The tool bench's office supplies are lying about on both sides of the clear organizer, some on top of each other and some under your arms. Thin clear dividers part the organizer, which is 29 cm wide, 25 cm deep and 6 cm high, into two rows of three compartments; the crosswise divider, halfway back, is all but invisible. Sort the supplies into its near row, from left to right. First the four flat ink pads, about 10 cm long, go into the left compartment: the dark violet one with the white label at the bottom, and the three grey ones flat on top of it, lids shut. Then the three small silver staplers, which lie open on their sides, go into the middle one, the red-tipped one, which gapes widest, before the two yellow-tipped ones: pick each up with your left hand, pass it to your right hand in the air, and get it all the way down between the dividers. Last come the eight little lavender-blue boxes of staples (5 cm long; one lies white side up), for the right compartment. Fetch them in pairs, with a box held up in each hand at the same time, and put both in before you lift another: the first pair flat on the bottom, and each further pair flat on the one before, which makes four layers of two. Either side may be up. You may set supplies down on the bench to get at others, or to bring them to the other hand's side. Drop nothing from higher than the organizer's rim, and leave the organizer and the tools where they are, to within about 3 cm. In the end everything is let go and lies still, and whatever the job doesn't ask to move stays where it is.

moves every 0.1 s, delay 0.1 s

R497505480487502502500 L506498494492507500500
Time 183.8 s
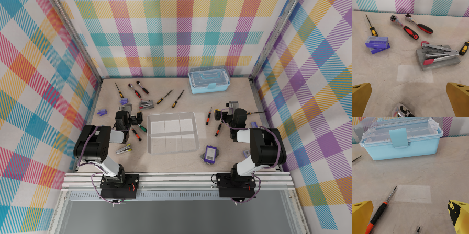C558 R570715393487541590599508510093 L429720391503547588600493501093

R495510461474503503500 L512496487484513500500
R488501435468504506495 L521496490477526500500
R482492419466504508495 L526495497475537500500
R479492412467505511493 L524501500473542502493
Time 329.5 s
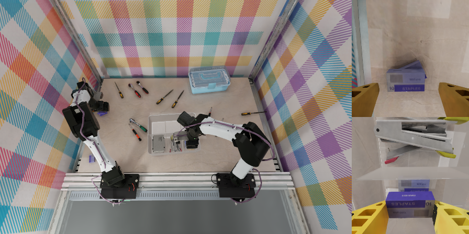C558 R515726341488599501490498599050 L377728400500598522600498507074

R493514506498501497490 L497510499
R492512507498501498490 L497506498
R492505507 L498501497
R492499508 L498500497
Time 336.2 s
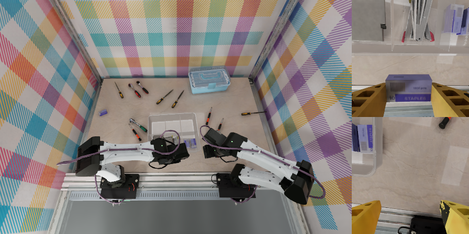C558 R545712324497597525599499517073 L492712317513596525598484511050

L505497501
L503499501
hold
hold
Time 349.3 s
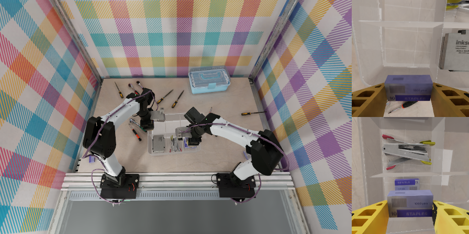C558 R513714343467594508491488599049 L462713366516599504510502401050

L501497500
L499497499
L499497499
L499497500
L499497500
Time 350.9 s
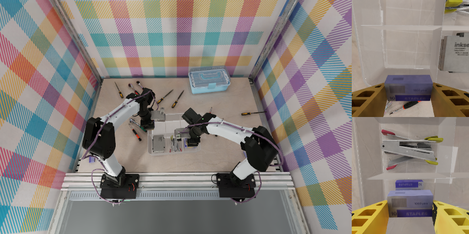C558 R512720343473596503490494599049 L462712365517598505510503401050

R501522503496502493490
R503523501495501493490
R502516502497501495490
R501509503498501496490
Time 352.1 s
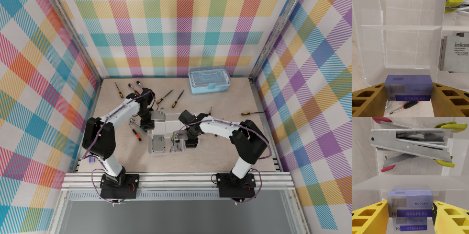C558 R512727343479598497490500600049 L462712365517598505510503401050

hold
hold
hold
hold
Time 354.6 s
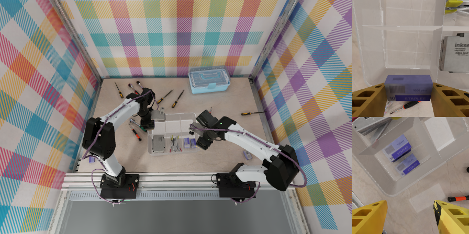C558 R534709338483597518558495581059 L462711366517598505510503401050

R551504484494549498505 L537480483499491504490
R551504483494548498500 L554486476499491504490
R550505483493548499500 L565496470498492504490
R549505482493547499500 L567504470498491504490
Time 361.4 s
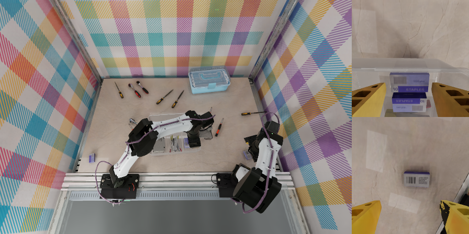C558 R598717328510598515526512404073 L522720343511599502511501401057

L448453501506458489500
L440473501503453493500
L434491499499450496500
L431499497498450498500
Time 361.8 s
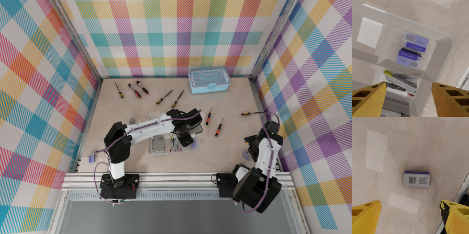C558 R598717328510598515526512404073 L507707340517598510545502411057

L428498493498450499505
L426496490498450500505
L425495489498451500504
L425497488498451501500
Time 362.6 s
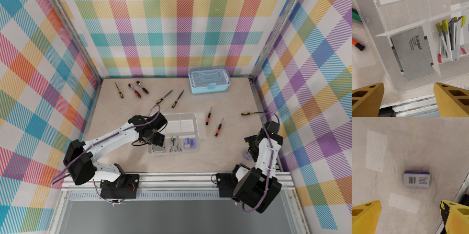C558 R597717328510598515526512404073 L467706336507599515599495485062

L427503479496456501505
L429505478495457500505
L433505477495458499500
L437506476495460497500
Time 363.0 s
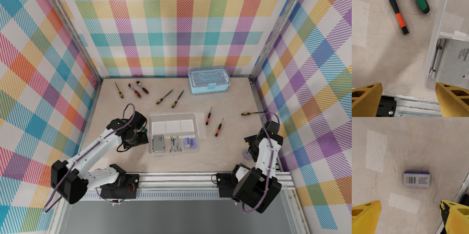C558 R597717328510598515526512404073 L442705335502599517592492537066

L440506477496462496500
L442506479496464496500
L441505484499465496505
L441505490501466496505
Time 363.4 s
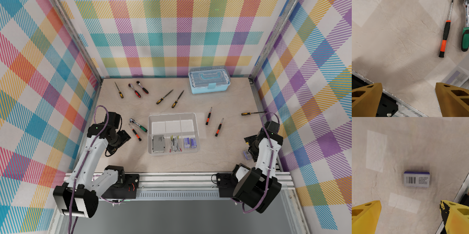C558 R597717328510598515526512404073 L423705334498598518568488573067

L438502492503465497500
L436499496506465498500
L433499499508462500500
L429498502510460502500
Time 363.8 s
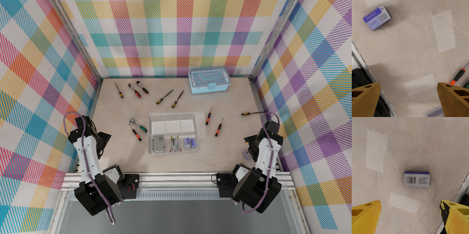C558 R597717328510598515526512404073 L401706330492599515525487596071

L434510499508463503500
L440522494506464504500
L460525492502474501500
L478526489499482499500
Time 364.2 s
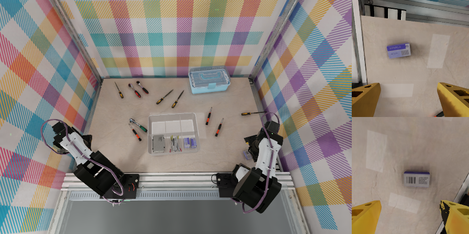C558 R597717328510598515526512404073 L380710328487598513486485598071

L491517492498490499500
L497510494499494501500
L499505495499496502500
L500505494499497501500
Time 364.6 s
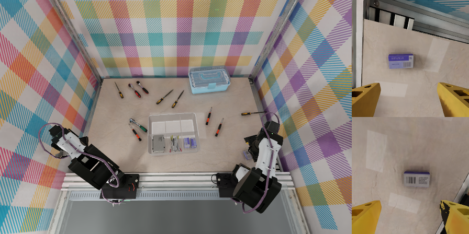C558 R597717328510598515526512404073 L377715327488599512476486596071

L500505494
L501505494
L500503494
L499501495
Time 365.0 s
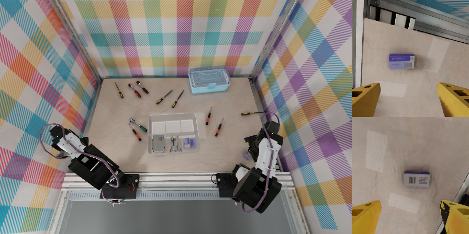C558 R597717328510598515526512404073 L377716326489599511475486596071

L498499497
hold
hold
hold
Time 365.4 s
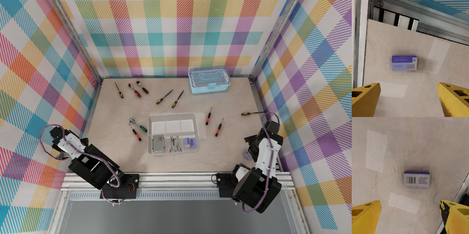C558 R597717328510598515526512404073 L377716325488599510474487596071

hold
hold
hold
R504507505502498498500 L495506504500502505500
R508514509504496496500 L490511507499503509500
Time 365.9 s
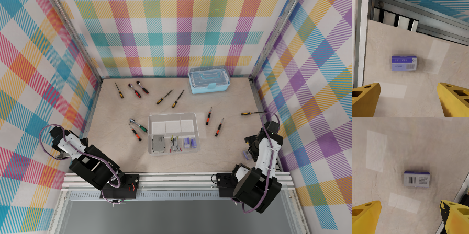C558 R597718328510598515526512404073 L376716325486599510474486595071

R509525507503497496500 L491522507498504510500
R509531506502498497500 L493528507497505509500
R508527506498499500500 L498529505495505503500
R507521506495499502500 L501527503494504497500
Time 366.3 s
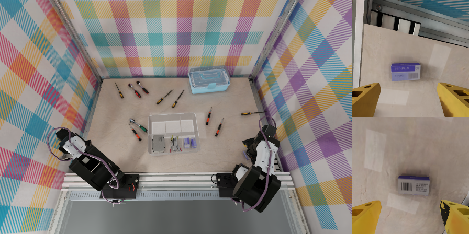C558 R598727327509599513528510404073 L376725325481598507477489597071

R507515508494500503500 L498520505494502494500
R506513508494500504500 L497517505495502493500
R504513505493501505500 L499516502495501493500
R502512503493502505500 L498514501495501494500
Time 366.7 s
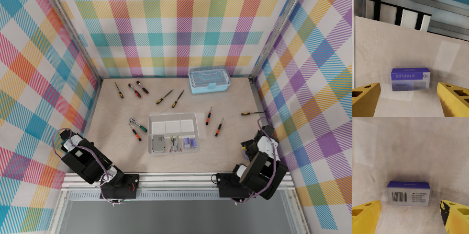C558 R597734326502600502527502404073 L377732324489599500477497597071

R504505506497502502500 L497508503497501496500
R506500508 L496503505
R507497510 L494498506
R506497509 L494497506
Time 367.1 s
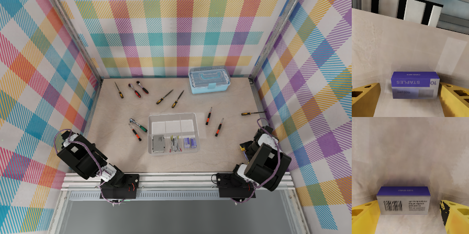C558 R597736326499600498527499404073 L378734324492600498477500597071

R506497508 L495498506
R506497508 L497499504
R505497507
R504498505
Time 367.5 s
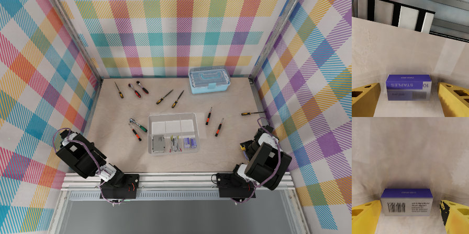C558 R598736327500600499527499404073 L376734325491600498477500597071

R502499502
hold
hold
hold
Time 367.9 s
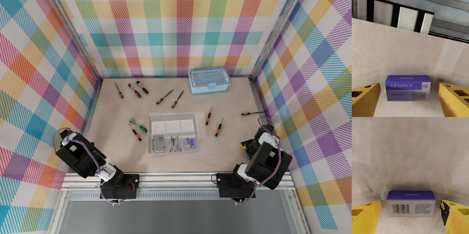C558 R598735328500600500526500404073 L376734325491600498477500597071

R500500500499500500465 L501500499499500500468
R500500500499500500465 L501500499499500500468
R499500500500500500483 L501500499499500500483
R499500500500499500490 L501500499500500500490
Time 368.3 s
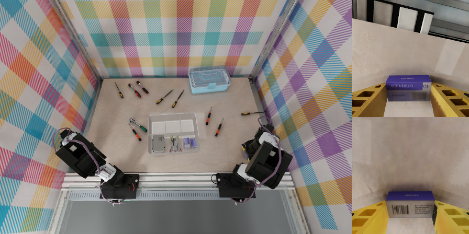C558 R598735328500600499526499403049 L376734325491600498478500597049

R499499500500499500490 L501500499500500500490
R499500500500499500490 L501500499500500500490
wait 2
R497500496499500501490 L503500498499500499490
R496499493497500502490 L506500496498500498490
R490484486497499502490 L512485491498501498490
R485469479497498502490 L518469487497503498490
R479447483501489500490 L524448492501514501490
R475435487504481498490 L527434498505525504490
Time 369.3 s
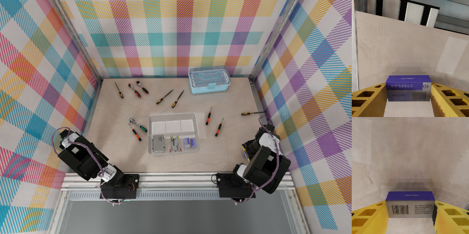C558 R597730326501600501526501403049 L378729323492600498479501598050

R467442494504468497490 L533441502506538504490
R462455496502460497490 L539455503505546501490
R459474496497455498490 L543474503502550498490
R461484499496454497490 L544483505501551497490
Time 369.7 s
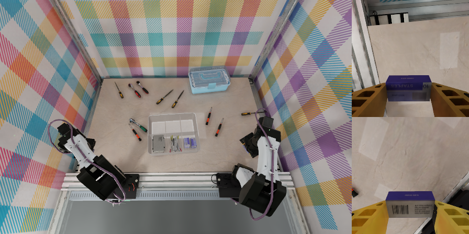C558 R588711330505599514555509417049 L385711324482598508514494599050

R463492502495453495490 L543489506501551496490
R466497504495453494490 L542493506501551496490
R466499509497453493490 L542498505500550496490
R467498515500453492490 L543502504499550496490
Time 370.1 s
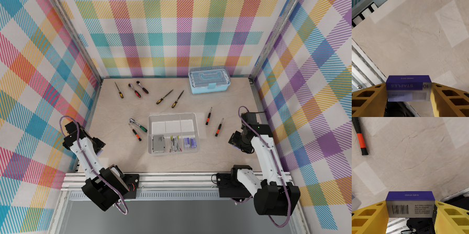C558 R572708331500599513591506459049 L398707325490599514565496576050

R465497517502452492490 L543503503499550496490
R464497517503452492490 L542504502499549496490
R462497518505451493490 L542505501499549496490
R461498518505451493490 L542505501499549496490
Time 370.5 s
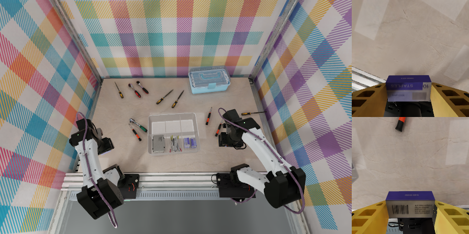C558 R559708333499600509600501508049 L409707326496599515594498535050

R461498518505450493490 L541504502498549497490
R460498518505450494490 L540504503498548497490
R459498518506449494490 L540501506500548497490
R458498517506449495490 L539498509501547497490
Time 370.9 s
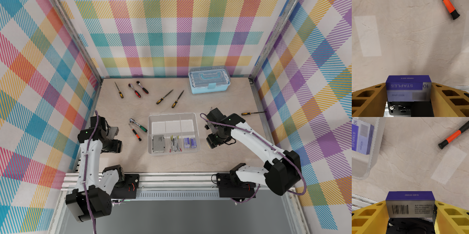C558 R545708336498600508583497555049 L420707328501599514599501484050

R456498517507448495490 L541497512503548498490
R455499518507448496490 L542495516505549498490
R453502516507448497490 L543496517507549497490
R451504515507448499490 L543496517507549496490
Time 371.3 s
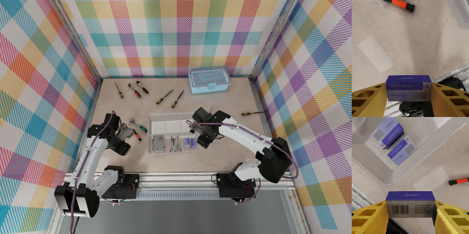C558 R531708339496600509547494588049 L430707328505599509578502437050

R453508513506451501490 L545499517507549495490
R455511512505454502490 L547500516506549494490
R467512510503465502490 L545503515506546493490
R475511507501475501490 L543505513505543492490
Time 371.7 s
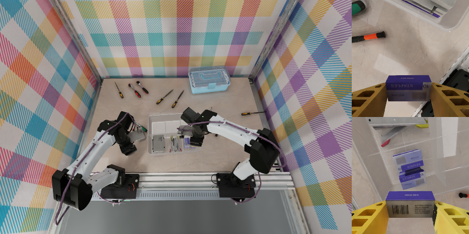C558 R521711341493599510510491599049 L439709330508600506544502410050

R484506504501485502490 L535505510503532492490
R487502503501490502490 L528504507501523492490
R490501501500493503490 L521500506501513492490
R491500501500494502490 L517497505502508492490
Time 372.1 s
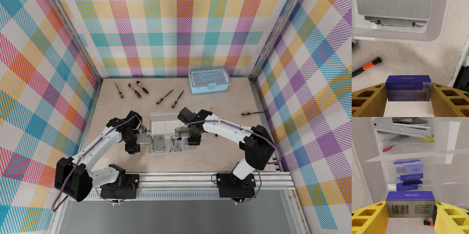C558 R518713343493599509497491599049 L445712332510599503513501401050

R491501500500495502490 L515495505502505492490
R492501500500496502490 L515495504502503492490
R493502500500497502490 L514495504501502493490
R496501500 L514496504501502493490
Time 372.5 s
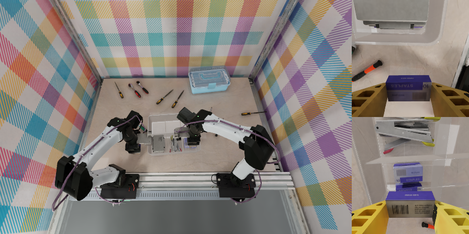C558 R516713343491599509494490599049 L446712332511599503511502401050

R498501500 L512496503501501494490
R499500500 L508498501500501495490
L505499500
L502500500
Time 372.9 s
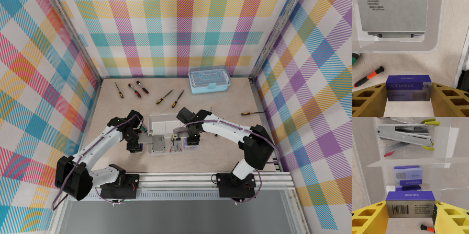C558 R516713343490599509493490599049 L449711332516599503509502400050

hold
hold
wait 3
R497508499498501497490
R494515499496501495490
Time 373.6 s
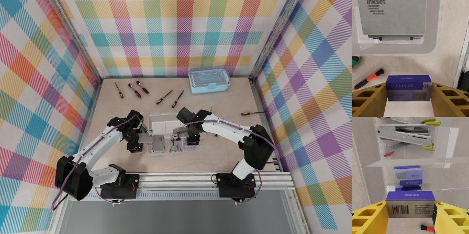C558 R516714343490599509492490599049 L450711332517598503509501400050

R494523499494501493490
R497525499494501492490
R500522499495501493490
R500518500496501495490
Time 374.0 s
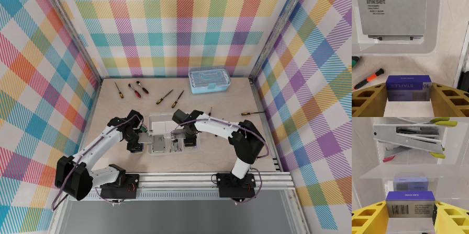C558 R513721343497600503490497599049 L450711332517598503509501400050

R501510500498501497490
R501504500
hold
hold
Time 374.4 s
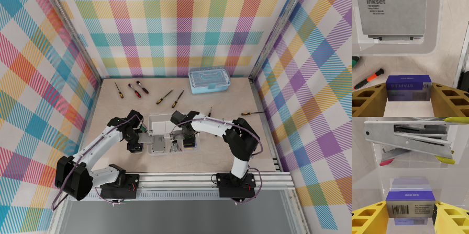C558 R513724343500600500490500599049 L450711332517598503509501400050

hold
R501500500500501499514
R502500500500501499508
hold
R502501499
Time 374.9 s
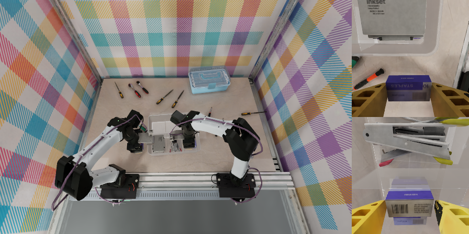C558 R513724343499600501490499599057 L450711332517598503509501400050

R502501499
R502501499
R502501499
R502501499
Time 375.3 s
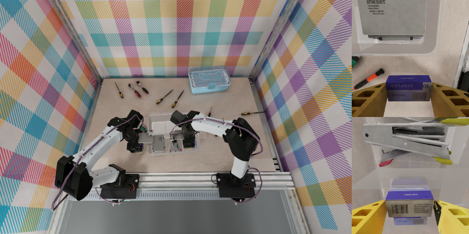C558 R513724343499600501491499600057 L450711332517598503509501400050

R502501499
R506494497500500500500
R509486494501500502500
R511468493502499505500 L499500500500499501490
R513450493502498508500 L499500500500498501490
R525439493501499516500 L505495501499494503490
R535437492500499524500 L511490502499490506490
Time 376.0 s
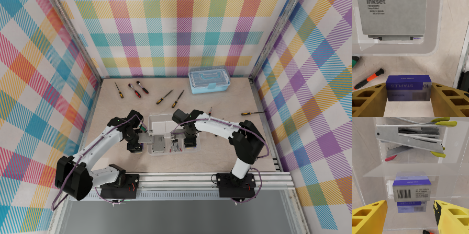C558 R515714342493600503491496599057 L450711332516599503510501400050

R550449501500501531500 L539486512502490503490
R559466503499501534500 L560485518504491500490
R564485499496501533506 L572491517503492499490
R562492496495500532506 L575495517503492499490
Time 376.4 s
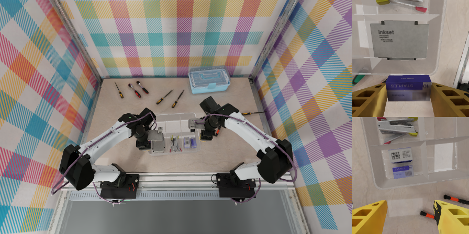C558 R532700347468594509505492600058 L463708335514599504510503401050

R561490499498500533506 L575497516502492499490
R559485505502501534500 L574497515502493500490
R557487509505502532500 L571498513501494501490
R555488513507503530500 L568500510500494503490
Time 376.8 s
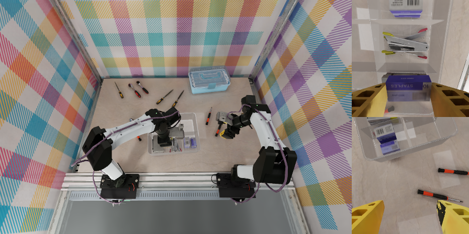C558 R562700352443581513525502597065 L492708340514599504510503401050

R544488515509503522500 L565505508499496502490
R535490515509504515500 L562511507499497501490
R514489508508501510500 L547514503498499500490
R500489502506499508500 L536513500498500500490
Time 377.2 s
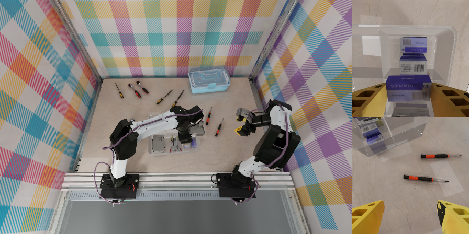C558 R578701357434572521532502595065 L513710344516599505510504401050

R494489498504499507500 L518508497
R494490497503499506500 L509503497
R495490497503500506500 L502501495
R495491498502500506500 L501501496
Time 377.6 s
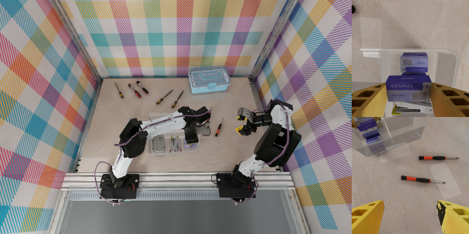C558 R578700358432570521531501595065 L520712345517598505509504400050

R496492498502500505500 L501501496
R497494498501500503500 L501501496
R498496499 L501501496
R500498500 L499502496
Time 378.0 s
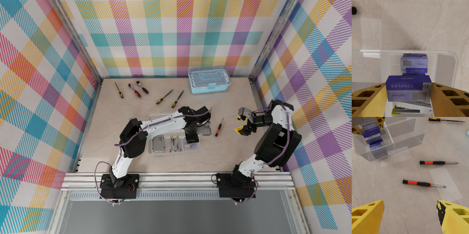C558 R577698357429567522530501595065 L520712344517598505510504401050

L498503497
L498502498
hold
hold
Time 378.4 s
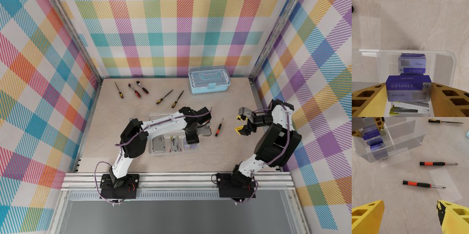C558 R576698357429566522530501595065 L520712344516599505511503401050

hold
hold
L502507499499502501490
L505514497498504503490
L506521497498504504490
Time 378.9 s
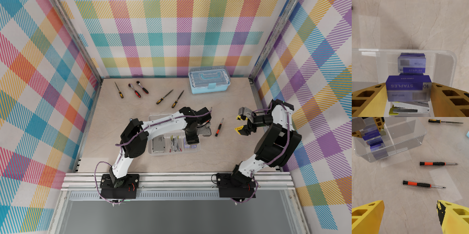C558 R576698357429566522530501595065 L520714343514599504510502401050

L507524497497504505490
L504520498498503504490
L503516500498501503490
L501507500
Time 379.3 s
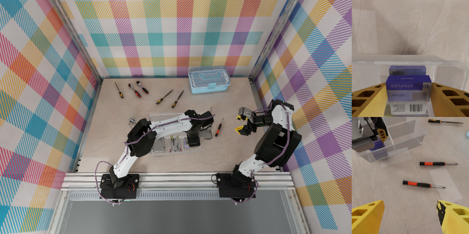C558 R576698357429566522530501595065 L522721342509600500509500400050

L502501501
hold
hold
hold
